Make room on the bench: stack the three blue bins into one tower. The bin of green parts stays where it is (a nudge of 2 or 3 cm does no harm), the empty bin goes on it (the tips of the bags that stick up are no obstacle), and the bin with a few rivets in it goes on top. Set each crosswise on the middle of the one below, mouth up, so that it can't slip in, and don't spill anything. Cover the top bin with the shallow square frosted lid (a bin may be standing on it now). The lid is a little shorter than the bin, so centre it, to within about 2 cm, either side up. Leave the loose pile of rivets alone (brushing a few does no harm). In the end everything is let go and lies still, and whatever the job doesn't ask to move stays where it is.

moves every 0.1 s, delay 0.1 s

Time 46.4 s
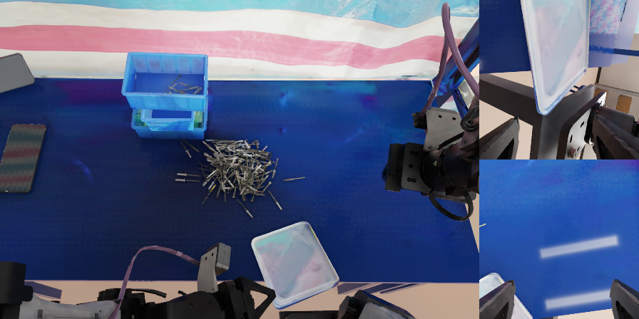C564 R575636312504596529599501485068 L519665268581553524551415516053

R501495505504499499500 L501497502
R500496504503500500500 L501497501
R500497502 L500497501
R500497501 L500497501
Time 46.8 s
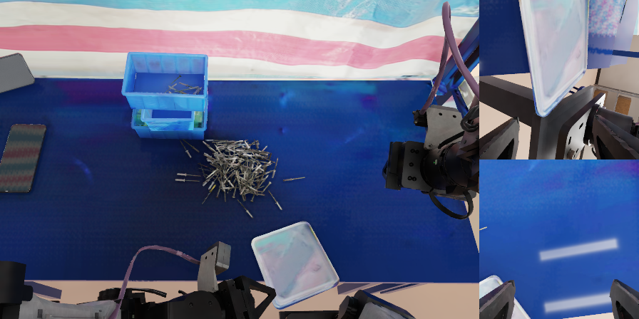C564 R575635313504595531599501486068 L519665269581553524550415516053

R501497501 L500497501
R501497501 L500497500
R501497501 L500497500
R501497501
R501497501
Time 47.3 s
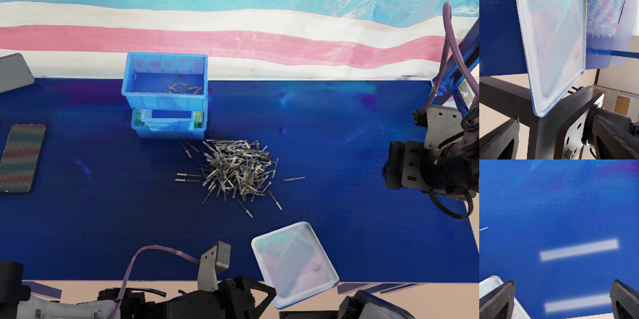C564 R575635313504595531599501486068 L519664269582552525550415516053

R501497501
R500498501
hold
hold
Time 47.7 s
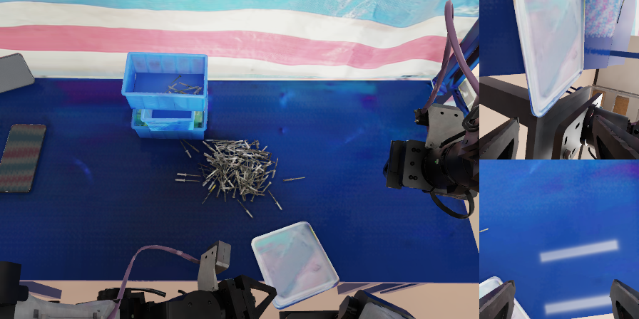C564 R575635313504595532599501485068 L519664269582552525549414516053

L499502499
L499502499
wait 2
L505508502501498499500
L511514505502496497500
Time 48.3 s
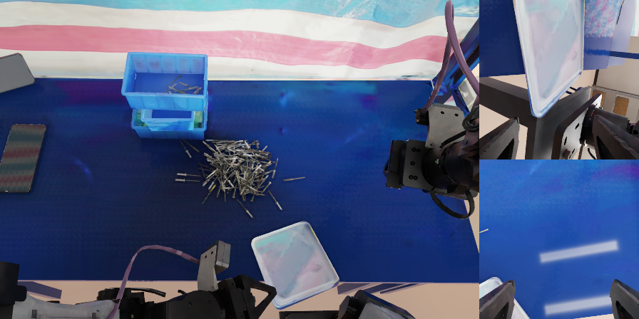C564 R575635313504595532599501485068 L519664269582552525549414516053

L516517507502495496500
L521509508503495492500
L526495509503496488500
L526492509503497488500
